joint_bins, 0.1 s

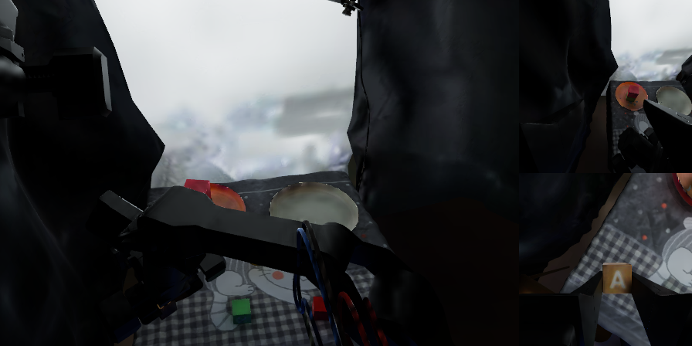R joints 55 135 123 -62 7 21, 319 167 79, 26 17 -95, 54 -84 0, 26. L joints 1 84 120 -73 1 1, 347 255 425, 81 0 -59, 0 -100 0, 72. Camera -69 73 624, 78 -12 -61, -15 -99 0

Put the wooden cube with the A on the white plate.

126 127 130 125 127 127 58 128 128 128 128 128 128 213
